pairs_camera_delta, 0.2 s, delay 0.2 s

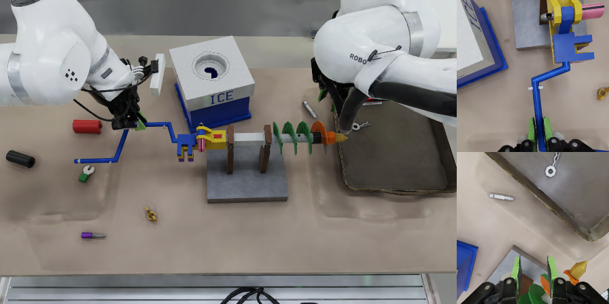R 224 -113 853, -2 51 86, 65 66 -38, 35. L -195 -65 845, 26 48 84, 4 86 -50, 10. Camera 858, 2 -51 -86

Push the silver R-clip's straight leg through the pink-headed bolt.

R: position x=+78 y=+2 z=+75 rotation rx=-0.4 ry=+7.6 rz=+12.2 grip=+1 | L: position x=+0 y=+0 z=+0 grip=-10
